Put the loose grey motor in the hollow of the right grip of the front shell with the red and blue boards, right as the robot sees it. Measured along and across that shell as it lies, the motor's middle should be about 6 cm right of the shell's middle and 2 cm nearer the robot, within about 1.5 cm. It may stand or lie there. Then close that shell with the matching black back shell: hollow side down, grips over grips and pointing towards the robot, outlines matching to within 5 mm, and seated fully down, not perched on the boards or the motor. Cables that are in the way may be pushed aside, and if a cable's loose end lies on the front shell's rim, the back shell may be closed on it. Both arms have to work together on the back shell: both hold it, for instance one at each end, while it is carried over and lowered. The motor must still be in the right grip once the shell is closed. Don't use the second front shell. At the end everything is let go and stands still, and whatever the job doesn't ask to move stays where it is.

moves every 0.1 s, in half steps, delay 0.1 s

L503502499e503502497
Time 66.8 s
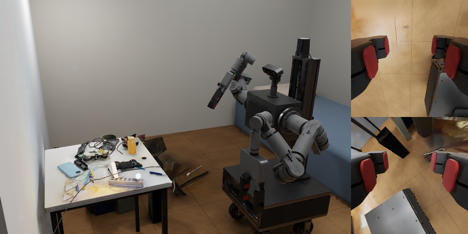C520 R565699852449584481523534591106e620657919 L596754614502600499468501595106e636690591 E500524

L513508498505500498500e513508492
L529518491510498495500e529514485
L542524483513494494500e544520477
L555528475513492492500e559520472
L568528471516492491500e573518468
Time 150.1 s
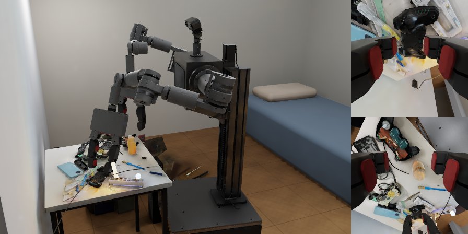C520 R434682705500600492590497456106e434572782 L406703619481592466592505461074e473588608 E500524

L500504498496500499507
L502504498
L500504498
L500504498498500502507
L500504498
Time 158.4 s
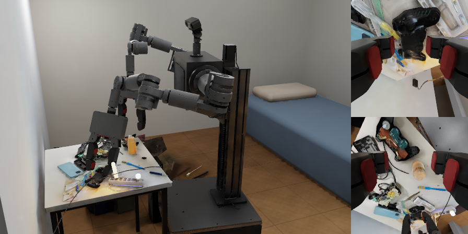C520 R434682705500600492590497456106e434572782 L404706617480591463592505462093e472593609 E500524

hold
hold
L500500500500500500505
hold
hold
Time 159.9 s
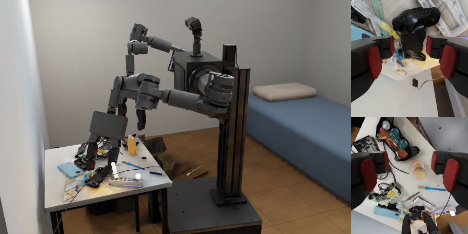C520 R434682705500600492590497456106e434572782 L404706617480591463592504462093e472593609 E500524

hold
hold
L500500500500500500505
L500498500500500500506
L500498500
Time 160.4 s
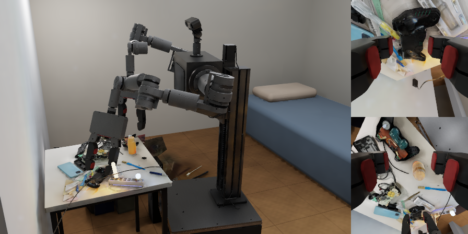C520 R434682705500600492590497456106e434572782 L404706617480591463592504462089e472593609 E500524

hold
L500500500500500500506
hold
hold
hold
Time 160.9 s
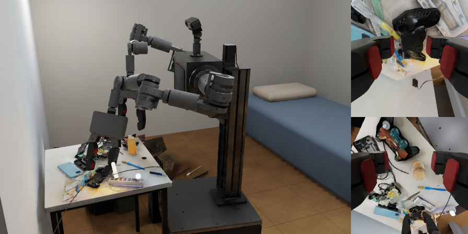C520 R434682705500600492590497456106e434572782 L404706617480591463592504462084e472593609 E500524

L500500500500500500507
hold
hold
hold
hold
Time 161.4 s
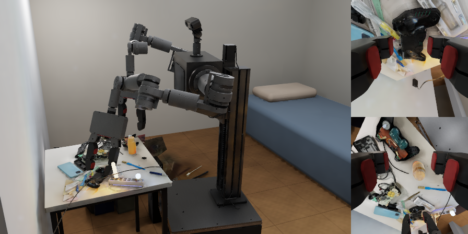C520 R434682705500600492590497456106e434572782 L404706617480591463592504462093e472593609 E500524

hold
hold
L500500500500500500507
hold
L498498502500500500508
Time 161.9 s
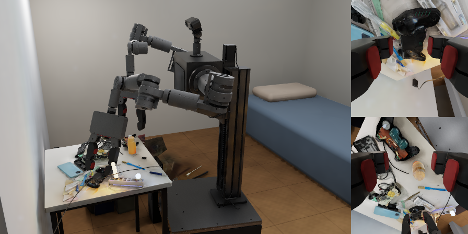C520 R434682705500600492590497456106e434572782 L404706617480591463592504462084e472593609 E500524

L496498501500500500512
L496500501
L496500501
L496500501500502500506
L496500501500502500507
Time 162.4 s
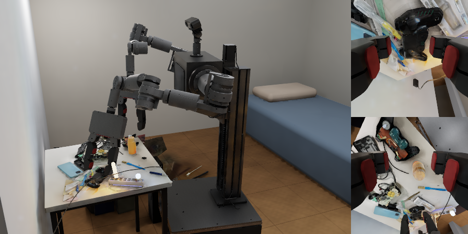C520 R434682705500600492590497456106e434572782 L403706617480591463592505461098e473594610 E500524

L494500501500500500510
L496502501
hold
L498502500
L498504500
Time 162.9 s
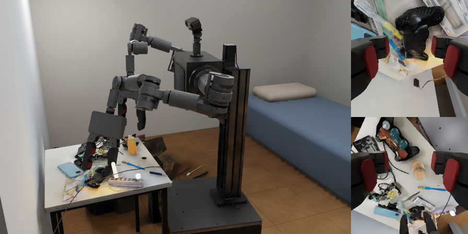C520 R434682705500600492590497456106e434572782 L402706617480591463592504461106e473594611 E500524

hold
L500502502
L500504502
L500504500
L500504500
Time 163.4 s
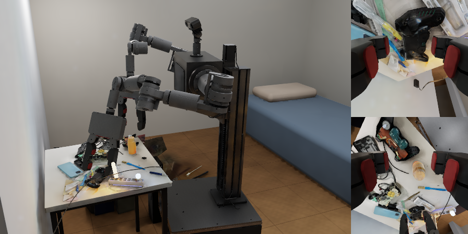C520 R434682705500600492590497456106e434572782 L403707618480591463592504461106e473595611 E500524

L498504500
L498504500
L500504500
L500504500
L500504500e498512498
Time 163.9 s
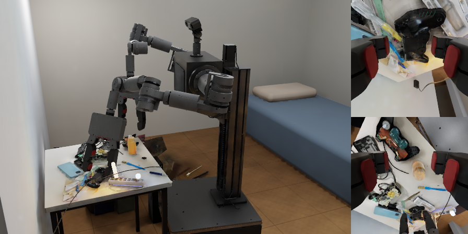C520 R434682705500600492590497456106e434572782 L402708617480591463592504461106e473596611 E500524

Le498514498
L500502500
L500502500
hold
hold
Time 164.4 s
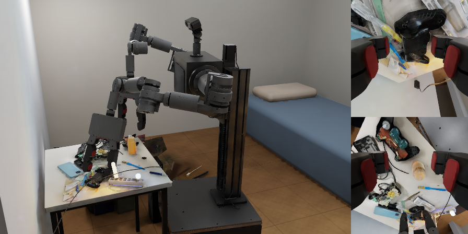C520 R434682705500600492590497456106e434572782 L402709618480591463592504460106e473598611 E500524

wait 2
L498498498
L498496498
L502498498500498500460
L505498497500498502460
L504498499500500500460
L504500499500500500460
L500500498500500500460
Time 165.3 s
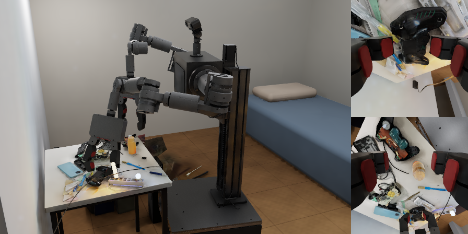C520 R434682705500600492590497456106e434572782 L404709617480591463592504461057e472597610 E500524

L502500498500500500460
L504500499500500500460
L502500498
hold
L500500498
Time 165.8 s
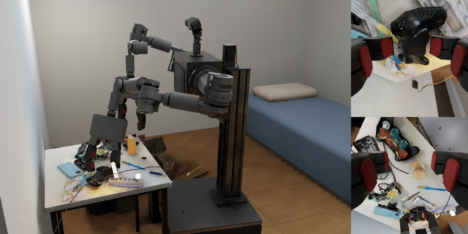C520 R434682705500600492590497456106e434572782 L404709617481591463592504462057e472597609 E500524

hold
hold
hold
L502500500
L502498502
L500496502
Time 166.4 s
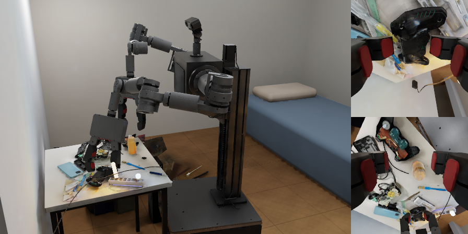C520 R434682705500600492590497456106e434572782 L405709616481591463592504462057e472597608 E500524

hold
hold
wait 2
L499496504
L501492506502500498490
L502486509504500499490
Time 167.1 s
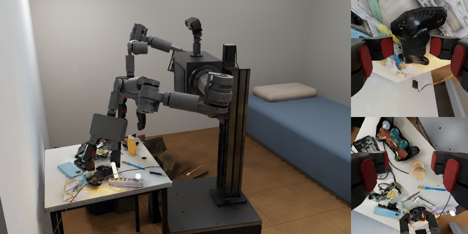C520 R434682705500600492590497456106e434572782 L404708618481591464592504461057e472596608 E500524

L502480513504500499490
L502476513507500497490
L503476515507500497490
L503474517507500497490
L501474515507500497490
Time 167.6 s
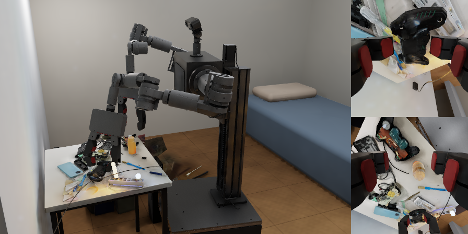C520 R434682705500600492590497456106e434572782 L405702621483594469592504462057e472593607 E500524

L502486509
L502496502
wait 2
B494499495
B490498491
B485498487
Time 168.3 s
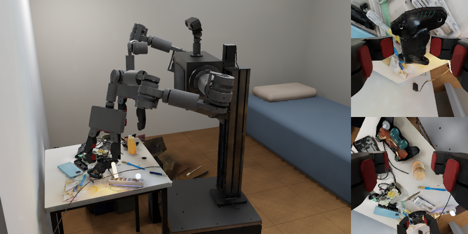C520 R435682706500600492590497456106e436572783 L405701623483594471592505462057e472592608 E500524

B482498484
B481499483
B480499482
B480499481
B480500481
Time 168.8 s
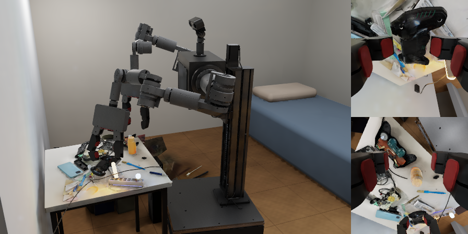C520 R441682711499600492588497453106e444572788 L408701630482594471591505458057e475591612 E500524

B480500481
B480500481
B480500482
B480500482
B480500482
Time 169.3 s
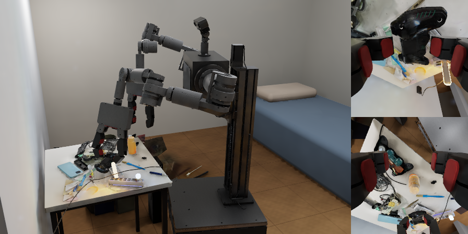C520 R448682717499600492586497449106e454572794 L412701637481594472589505455057e477591617 E500524

B480500481
B480500481
B480500481
B480500481
B485501486
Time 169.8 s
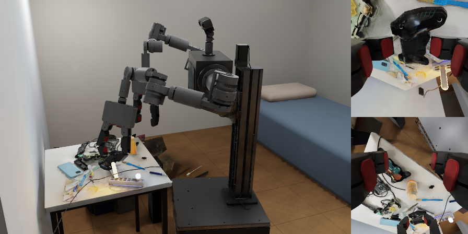C520 R455682723499600492584497445106e463572799 L416701644480594473587505451057e480591621 E500524

B490501491
B494501495
hold
hold
hold
